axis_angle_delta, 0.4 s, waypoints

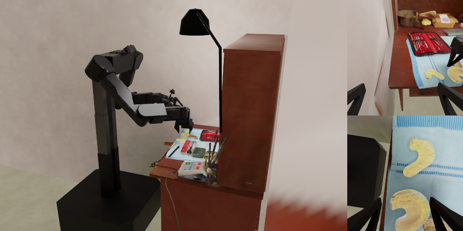R 427 75 24, -7 33 -94, 98 18 -1, 69. L 333 241 124, 93 3 -35, 2 -100 -2, 99. Camera 1010 -1656 804, -33 88 -34, 93 35 0

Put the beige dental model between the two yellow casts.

right position: 0.7 -1.9 5.0; rotation: 0.83 -0.46 -0.33 1.1; gripper: 7.0
left position: 0.0 -0.1 0.0; rotation: 0.06 0.00 1.00 0.2; gripper: 9.9
